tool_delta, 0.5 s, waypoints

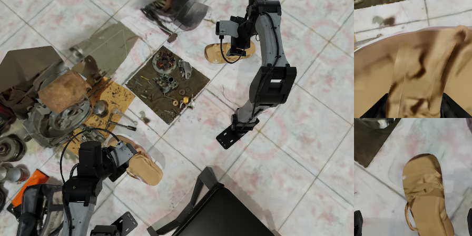R 207 854 545, -36 92 16, 4 -15 99, 98. L -192 868 102, 30 84 45, 67 15 -73, 45. Camera 1036, 0 96 27, 100 0 0

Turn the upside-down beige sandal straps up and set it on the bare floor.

R437525518509478490501 L491514510491481508475
